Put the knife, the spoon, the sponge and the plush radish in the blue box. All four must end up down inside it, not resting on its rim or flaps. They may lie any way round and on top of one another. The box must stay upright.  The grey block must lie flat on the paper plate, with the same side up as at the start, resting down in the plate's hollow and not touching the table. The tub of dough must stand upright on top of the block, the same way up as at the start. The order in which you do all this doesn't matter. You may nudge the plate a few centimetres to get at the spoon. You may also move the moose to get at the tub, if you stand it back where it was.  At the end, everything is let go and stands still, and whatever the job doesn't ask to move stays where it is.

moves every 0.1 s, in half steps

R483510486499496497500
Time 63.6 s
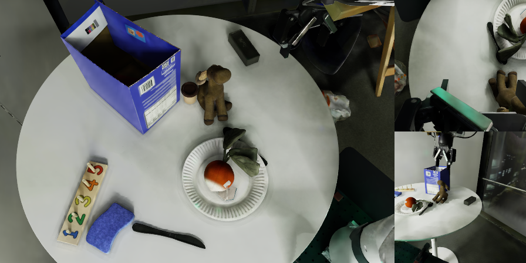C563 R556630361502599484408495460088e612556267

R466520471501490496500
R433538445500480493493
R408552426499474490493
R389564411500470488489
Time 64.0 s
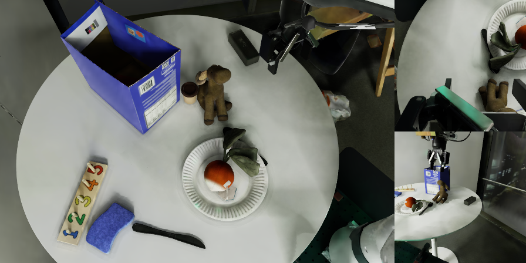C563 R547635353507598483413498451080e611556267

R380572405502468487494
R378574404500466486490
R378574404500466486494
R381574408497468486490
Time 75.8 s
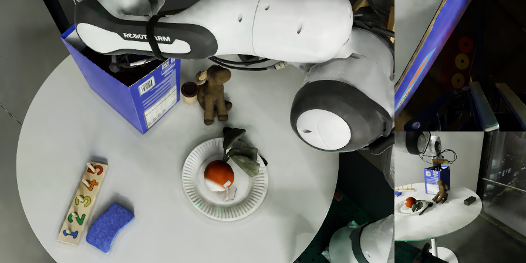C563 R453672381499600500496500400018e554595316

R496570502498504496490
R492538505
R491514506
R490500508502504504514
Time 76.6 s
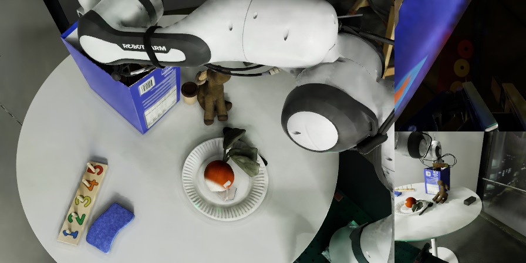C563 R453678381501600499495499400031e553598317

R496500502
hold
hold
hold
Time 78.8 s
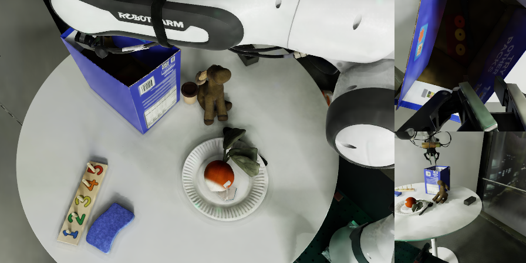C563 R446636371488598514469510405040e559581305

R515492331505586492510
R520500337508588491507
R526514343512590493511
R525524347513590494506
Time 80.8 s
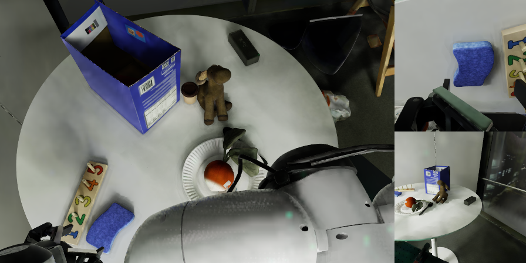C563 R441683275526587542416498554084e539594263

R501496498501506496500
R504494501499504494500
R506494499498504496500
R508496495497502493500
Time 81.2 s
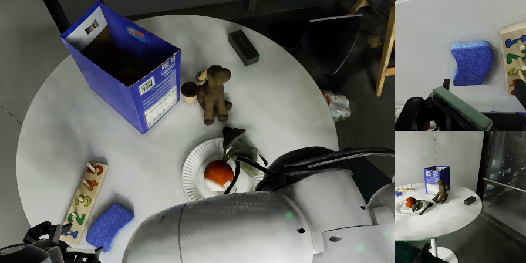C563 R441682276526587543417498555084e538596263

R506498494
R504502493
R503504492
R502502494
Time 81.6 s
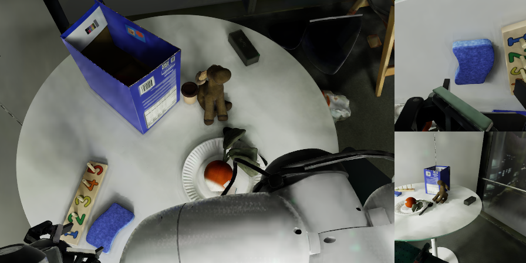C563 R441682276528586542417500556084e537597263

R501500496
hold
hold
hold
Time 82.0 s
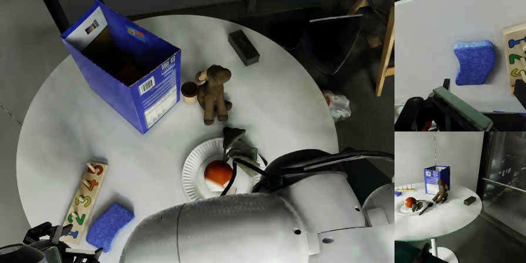C563 R441682275529586542417501556084e537597263

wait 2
R514518511
R525534524499498502500
R528554523
R526566519
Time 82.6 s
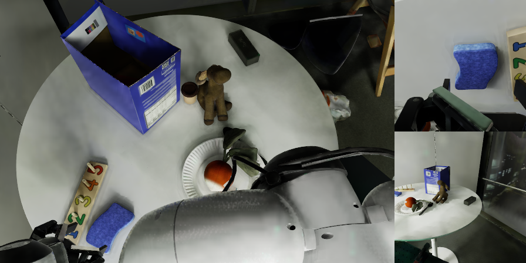C563 R442687277529586541417502555084e537597264

R521566511
R515564503
R510560499
R506558499504500505500
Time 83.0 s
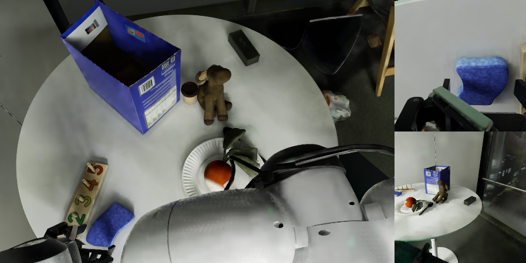C563 R444695278530587540416503554084e537597265

R503542502504502505500
R501526503504502505500
R499512504503502507500
R498504503505500508500
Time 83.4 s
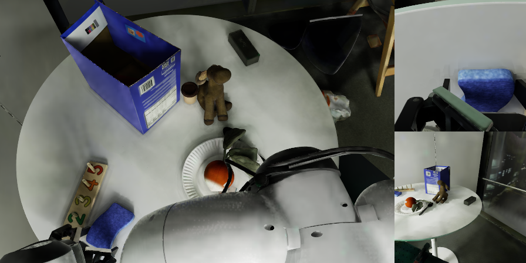C563 R445700277530586540416504554084e536599265

R498502503505500508460
R499502504506500506460
R503500507504500505460
R506498506503500502460
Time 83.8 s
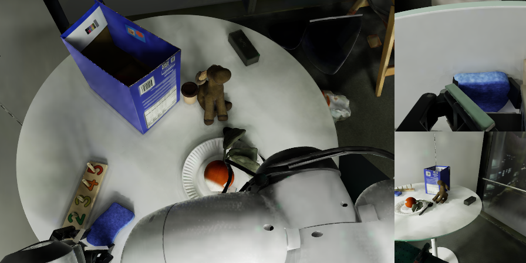C563 R444701277528587541416501555064e536599265

R507498504502500501460
R507496504503500499460
R505496503502500501460
R502496501
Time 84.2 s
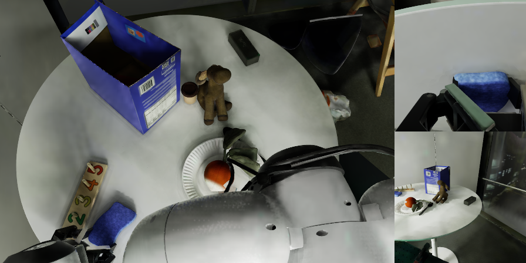C563 R445701278528587542416501555064e536598265

hold
hold
hold
hold
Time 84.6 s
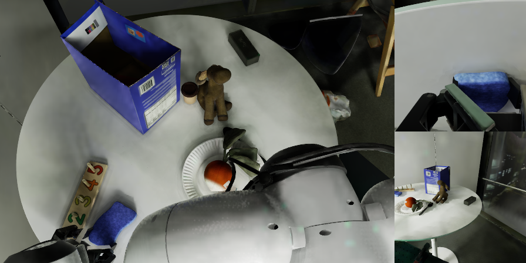C563 R445701278527587542416500555064e537597265

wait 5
R497478508
R496456517
R494422527
R496398536
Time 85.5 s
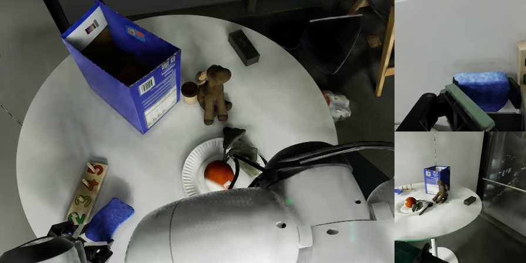C563 R444695280526587542417498555064e538595265

R501372546494498498490
R504356553491498499490
R510346559486498503490
R515340562485500505490
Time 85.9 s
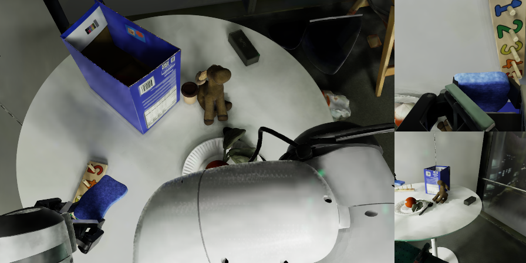C563 R442674289523588541417496555064e544587268

R517340561482500505490
R520342558481500504490
R520348565480498506490
R516354570477498509490
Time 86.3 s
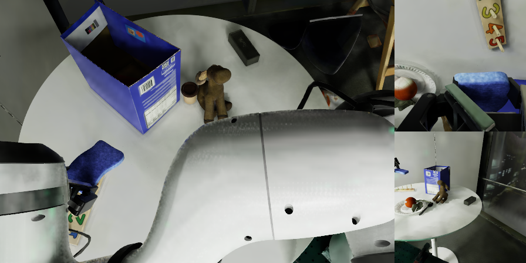C563 R444649300517592536417494556064e552578273

R516368589475498512490
R516380604471498515490
R518400623469498518490
R515418634467498521490
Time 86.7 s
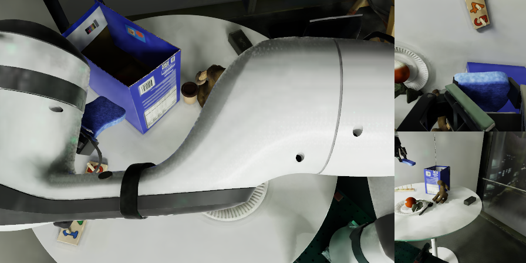C563 R447630317509596525419493558064e559573280

R511440645465498525490
R507456650465496528490
R505472654464496529490
R502482654464496529490
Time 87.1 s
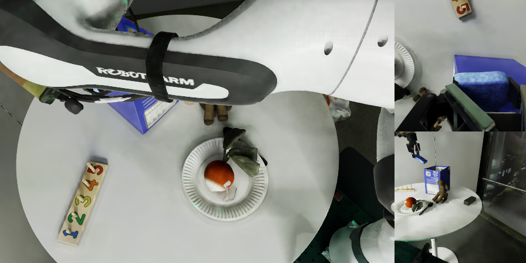C563 R451623342495599509420491560064e563572289

R500494648466496530490
R491502642467496529490
R484510623472496525490
R478512607476494522490
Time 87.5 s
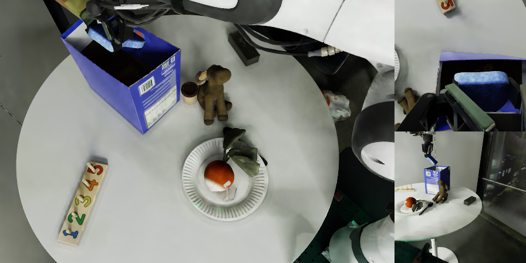C563 R454622364481598495423489563063e564575300

R477512580482494517490
R478510560484494514490
R479504532487494508490
R481502511490492505490
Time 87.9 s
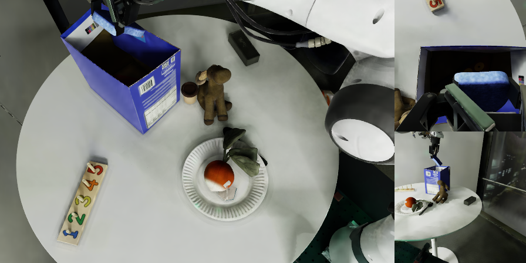C563 R454623373476596490424487564063e562580306

R482500498492492502490
R484500495493492503490
R487502494493494503490
R489504495493494503490
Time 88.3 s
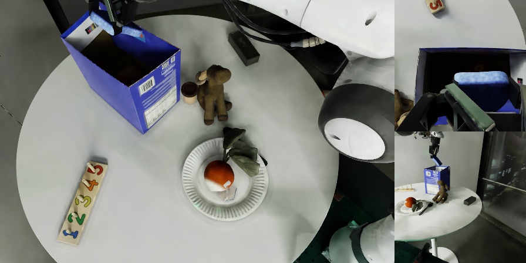C563 R453623373475596488423488563063e561582308

R491502499494496501490
R493496503
R495490504
R496488502
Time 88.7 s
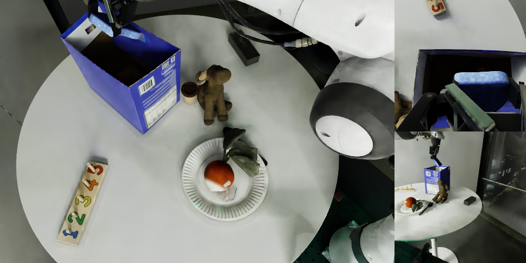C563 R452624373475596485422489562063e560584310

R497490501
R499496497
R501500498
hold
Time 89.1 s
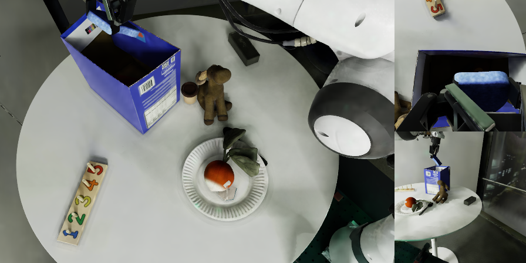C563 R451623373475596486422489561063e559585310

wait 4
R501526498
R501552498499500497490
R500584500498500496490
R500604500498498496490
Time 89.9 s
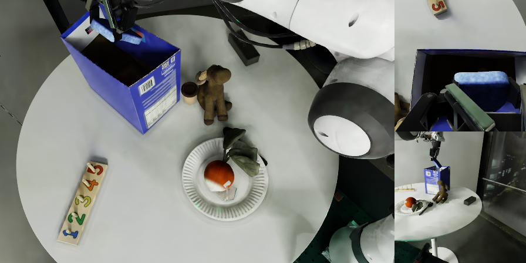C563 R452630373477596484422491562063e559585310

R499620497498498496490
R499628497498498496490
R501632496498498496490
R501632496498498496490
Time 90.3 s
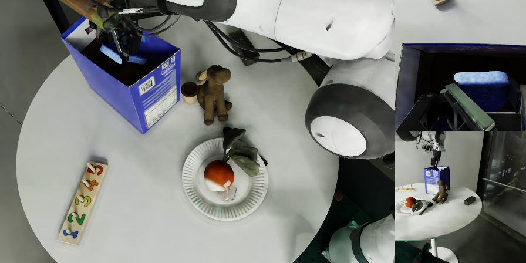C563 R452650374480596482421496562063e558586310

R501632496498498496490
R499630494498498496490
R498622496
R497614498499498497490
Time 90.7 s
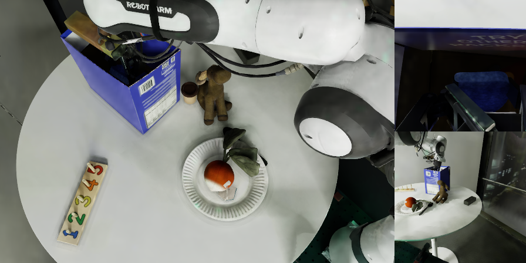C563 R452667373484596479421500561063e556589312

R497590498
R496570499
R496540499
R496516499
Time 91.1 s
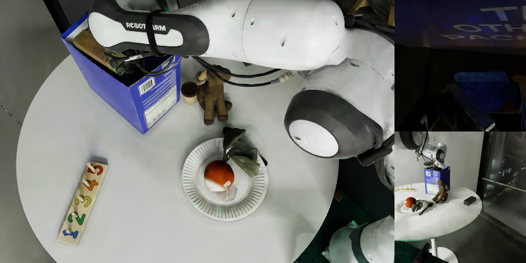C563 R452681373486597478421502561063e554593313

R494502498502498504514
R494496498502498504514
R496496499502498504514
R496496499503498502508
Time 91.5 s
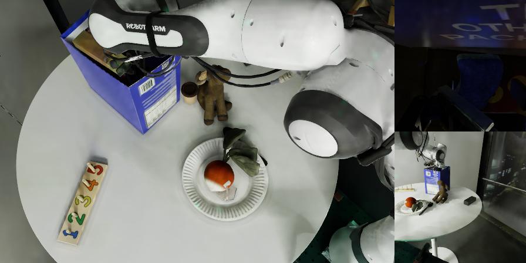C563 R452681373485597479421501561077e554593313

R497498498
hold
hold
R506498499
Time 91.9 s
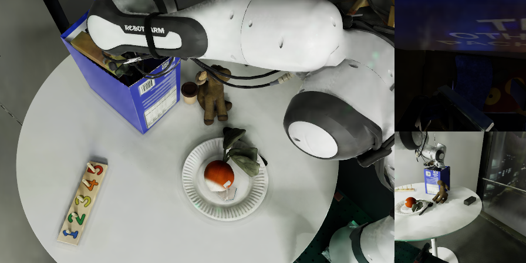C563 R451681373484597479420500560077e554593313

R507498500
R507496500
R506498502
R505498503
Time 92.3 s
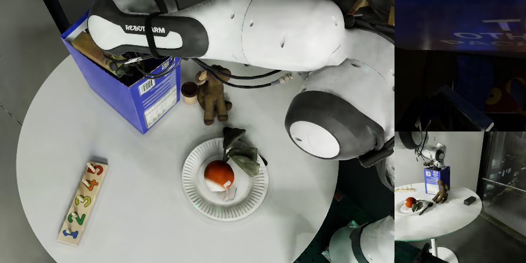C563 R451681373485597479420500560077e554592313

R503500502
hold
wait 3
R499476502
R499452502501500503500
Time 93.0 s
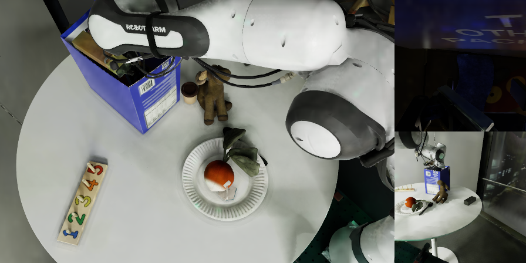C563 R452681373485597479420500561077e554592312

R499412502502500504500
R500380500502500504500
R504360498501502506500
R504352498502502504500
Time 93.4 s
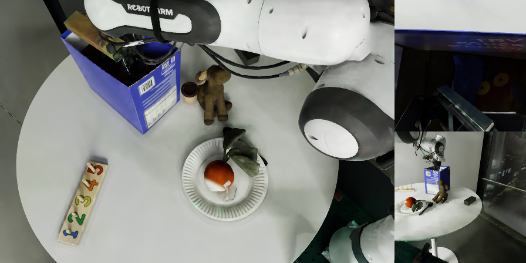C563 R451664373481596482420495560077e558587310

R504352498502504504500
R502356497501504503500
R522372474
R543388452497502501500
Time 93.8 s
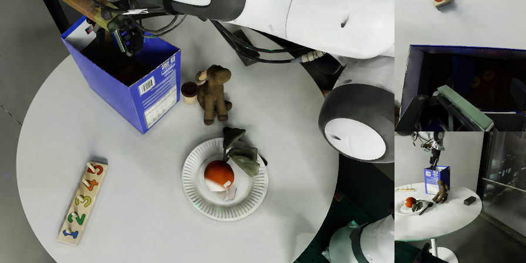C563 R453642372477596484420491559077e562580306

R577422419496500499500
R605450387493498496500
R630486370490496493493
R645510365491494496493
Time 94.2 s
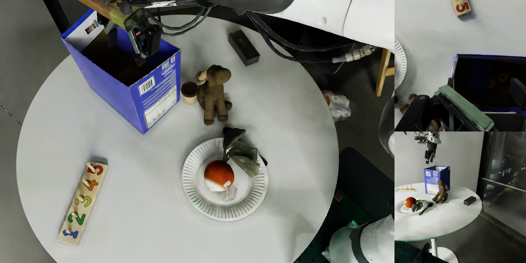C563 R463634361479596482419493559075e572570299

R652544379492494497492
R657568394493494500500
R655592415493494500500
R653604433494496501500
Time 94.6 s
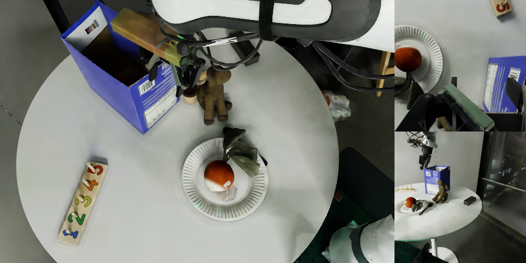C563 R484641346483596477417498555067e589560286

R645612449494496501500
R637614458495496504500
R623608465497496505495
R610600474498496503495
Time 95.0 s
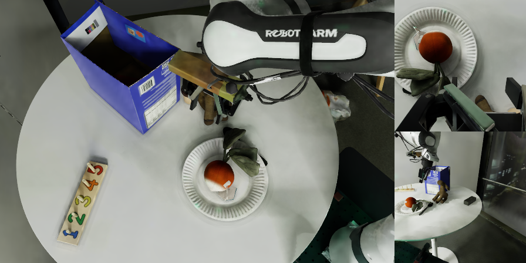C563 R508662339484595473415501553064e600557279

R591584481498498503495
R575570487
R552550493499498504500
R537534498
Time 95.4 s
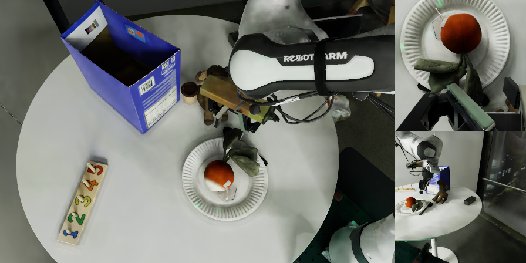C563 R521675336485595471414502552061e604557277

R517512504
R502498508
R491488511
R488484511
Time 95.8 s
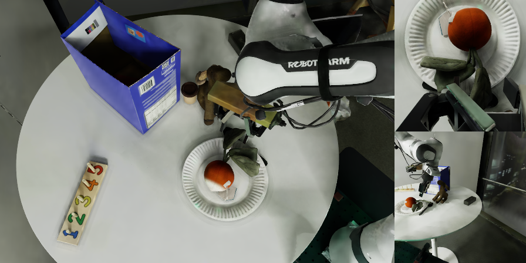C563 R524678335485595471414502551061e605556277

R487484513
R487486513
R488488511
R489490510
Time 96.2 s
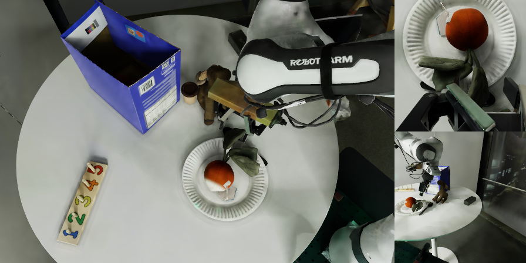C563 R524677336484594472414501552061e605556276

R491494506
R492496505
R496500502
hold
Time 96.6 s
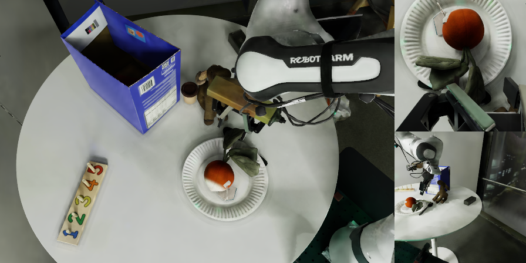C563 R523675337483595473414499552061e605556276

hold
R500504500
R501504498
hold
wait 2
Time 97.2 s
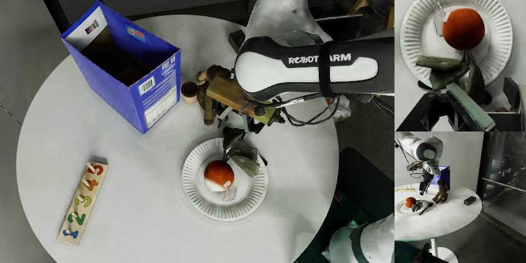C563 R523676337483595472414500551061e605556276

hold
hold
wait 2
R501518506
R504538512500498500500
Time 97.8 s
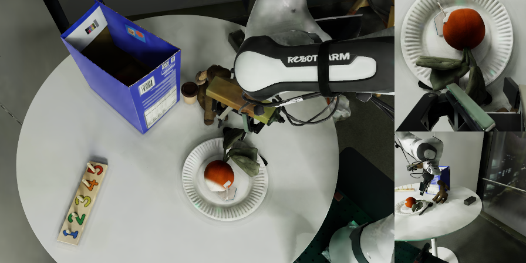C563 R523676337484594471414501551061e604557277

R506560520
R506576528502496501500
R508580529
R506578528
